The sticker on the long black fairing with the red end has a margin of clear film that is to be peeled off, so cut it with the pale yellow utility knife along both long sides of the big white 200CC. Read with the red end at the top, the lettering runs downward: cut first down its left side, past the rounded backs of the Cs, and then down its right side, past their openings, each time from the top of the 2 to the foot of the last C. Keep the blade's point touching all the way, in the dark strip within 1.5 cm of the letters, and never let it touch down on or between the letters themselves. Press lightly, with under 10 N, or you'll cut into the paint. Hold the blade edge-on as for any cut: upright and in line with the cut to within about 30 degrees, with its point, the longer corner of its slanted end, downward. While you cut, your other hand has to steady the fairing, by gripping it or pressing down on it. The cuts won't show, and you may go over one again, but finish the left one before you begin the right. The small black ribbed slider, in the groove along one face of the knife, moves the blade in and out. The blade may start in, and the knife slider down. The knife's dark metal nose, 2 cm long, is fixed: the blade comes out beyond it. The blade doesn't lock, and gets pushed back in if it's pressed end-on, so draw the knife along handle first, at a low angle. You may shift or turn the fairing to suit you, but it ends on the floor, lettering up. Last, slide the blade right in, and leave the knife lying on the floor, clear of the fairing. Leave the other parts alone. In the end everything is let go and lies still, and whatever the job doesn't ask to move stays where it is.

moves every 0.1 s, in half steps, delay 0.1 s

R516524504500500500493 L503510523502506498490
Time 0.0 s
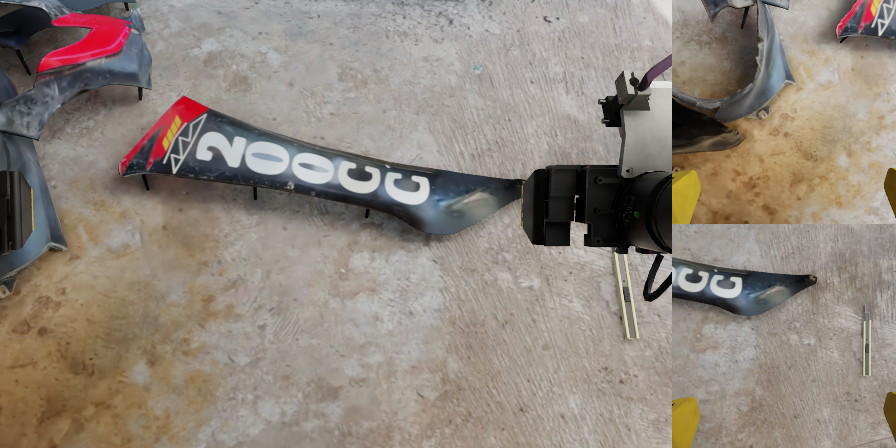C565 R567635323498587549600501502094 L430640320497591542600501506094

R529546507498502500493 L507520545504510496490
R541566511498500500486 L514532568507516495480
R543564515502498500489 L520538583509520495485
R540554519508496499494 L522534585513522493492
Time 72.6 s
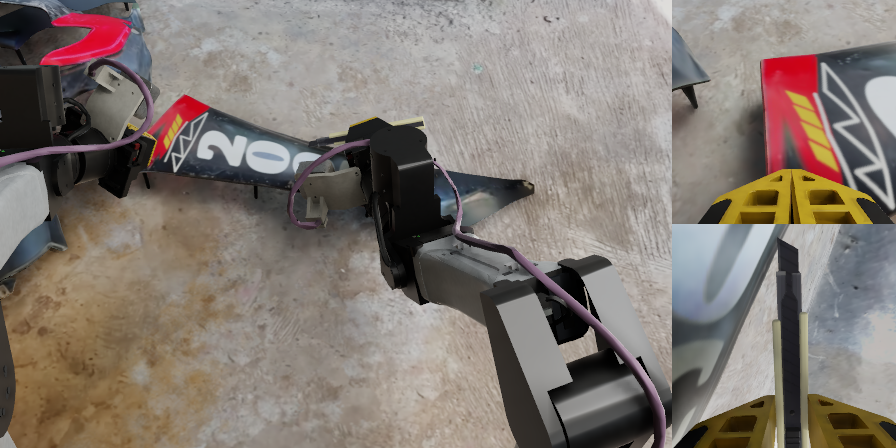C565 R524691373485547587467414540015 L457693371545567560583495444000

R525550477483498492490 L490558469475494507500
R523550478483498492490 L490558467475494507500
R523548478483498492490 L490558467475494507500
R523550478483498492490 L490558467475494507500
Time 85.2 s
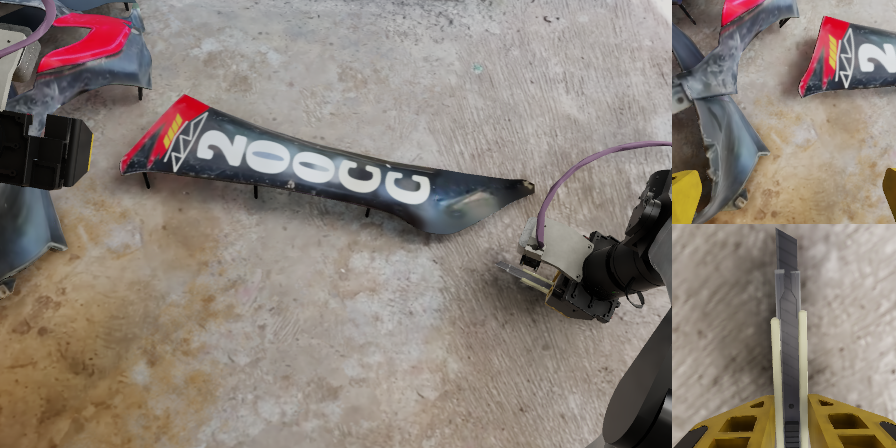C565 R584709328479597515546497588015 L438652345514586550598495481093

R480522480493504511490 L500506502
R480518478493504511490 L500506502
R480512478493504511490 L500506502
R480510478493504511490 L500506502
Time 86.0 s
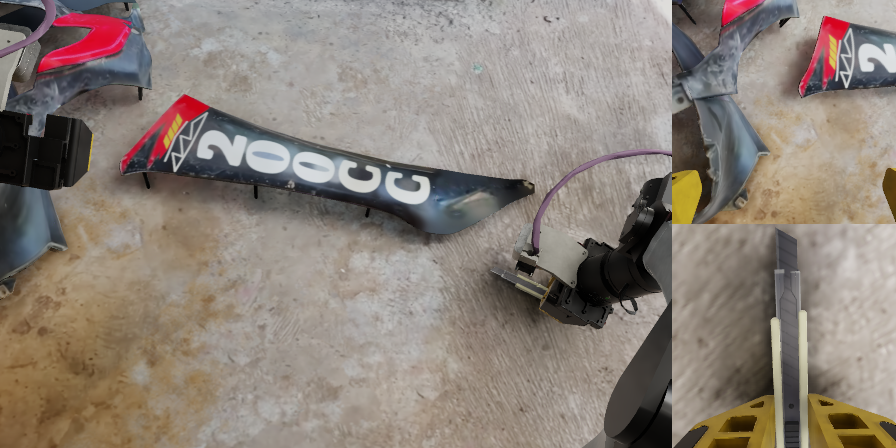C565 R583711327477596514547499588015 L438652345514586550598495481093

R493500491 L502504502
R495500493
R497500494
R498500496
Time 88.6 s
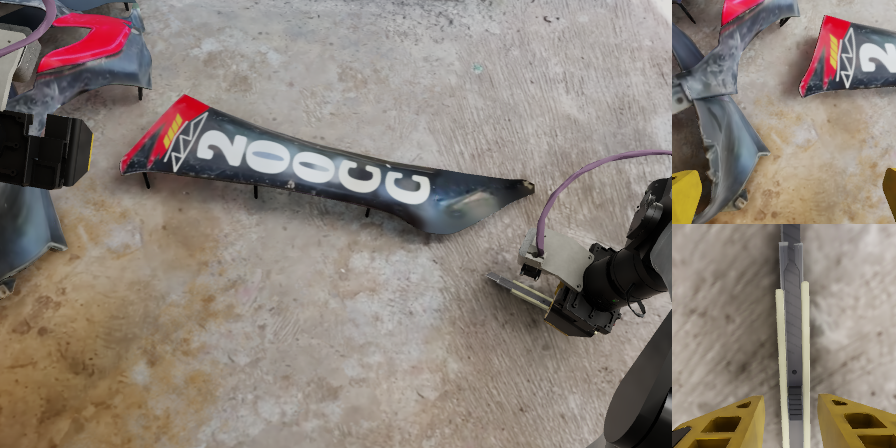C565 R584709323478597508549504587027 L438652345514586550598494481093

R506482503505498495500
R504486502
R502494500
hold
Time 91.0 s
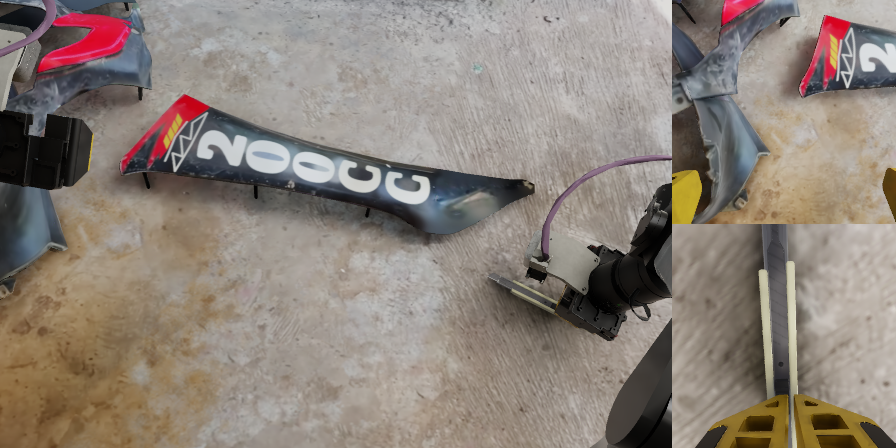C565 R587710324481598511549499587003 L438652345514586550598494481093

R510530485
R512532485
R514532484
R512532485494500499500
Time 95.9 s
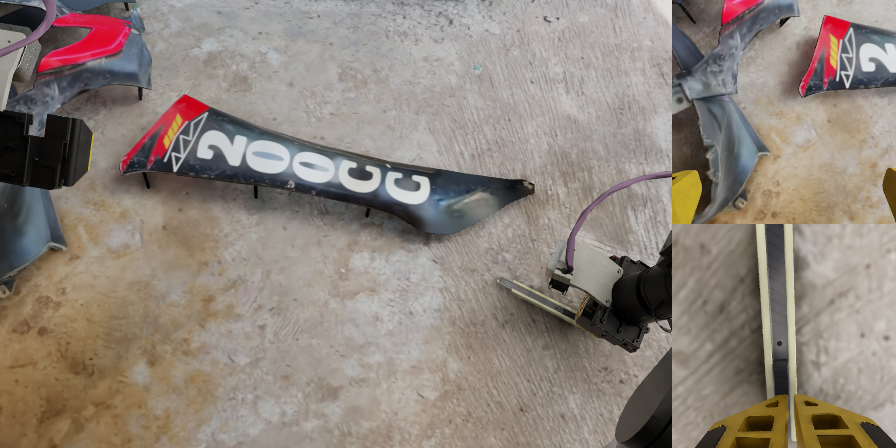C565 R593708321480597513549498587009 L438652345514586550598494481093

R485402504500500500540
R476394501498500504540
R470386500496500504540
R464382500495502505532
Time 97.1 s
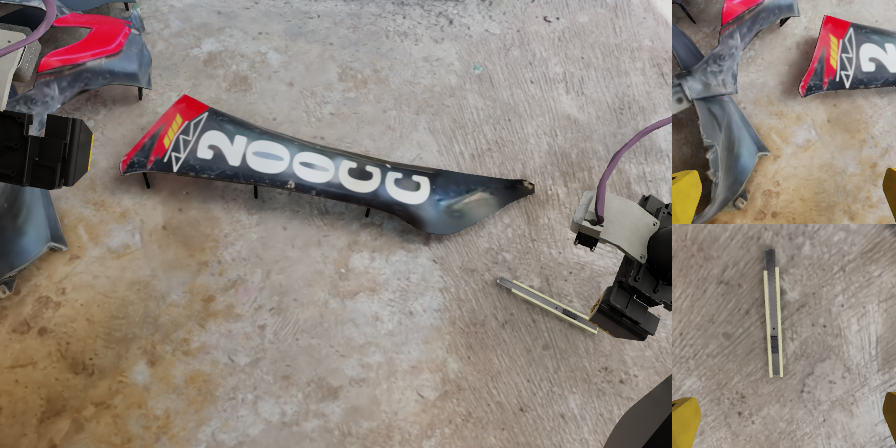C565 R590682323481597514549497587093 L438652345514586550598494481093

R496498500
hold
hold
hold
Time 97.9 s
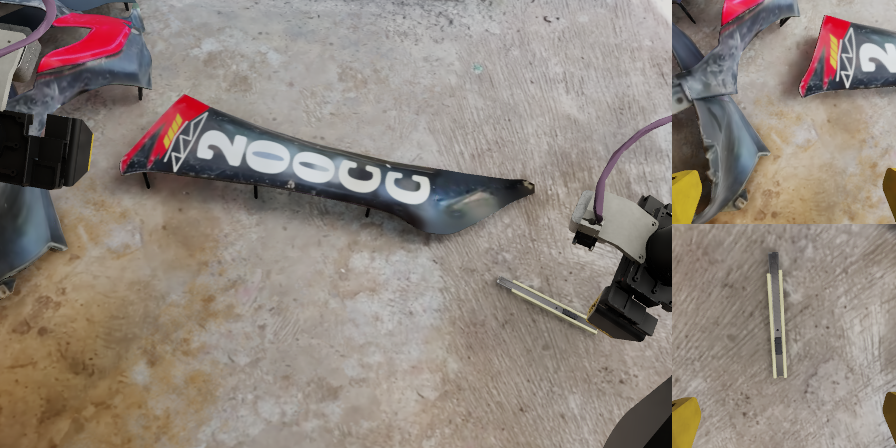C565 R590681323481597514549497587093 L438652345514586550598494481093

hold
hold
hold
hold
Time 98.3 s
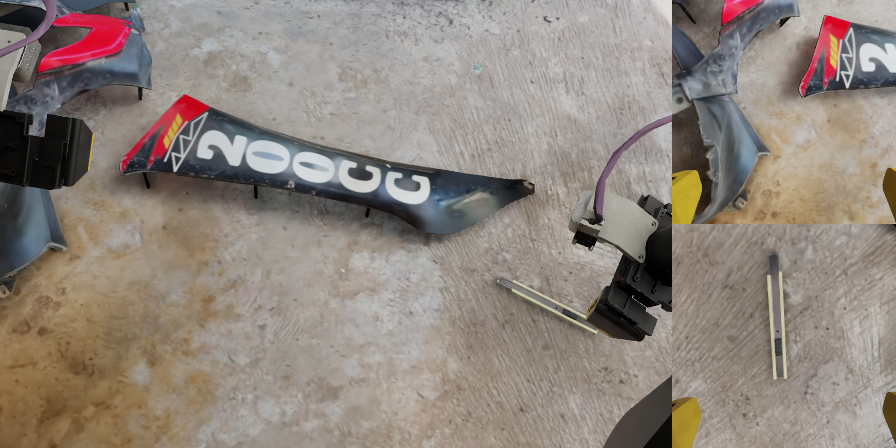C565 R590681323481597514549497587093 L438652345514586550598494481093

hold
hold
hold
hold
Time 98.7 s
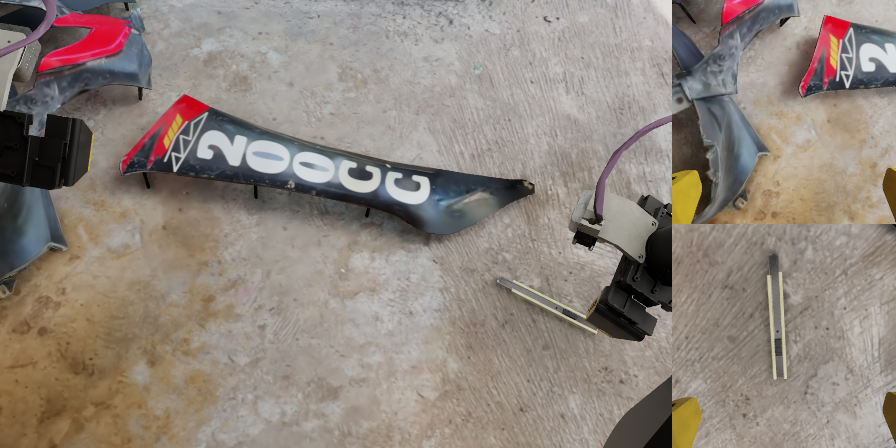C565 R590681323481597514549497587093 L438652345514586550598494481093

done
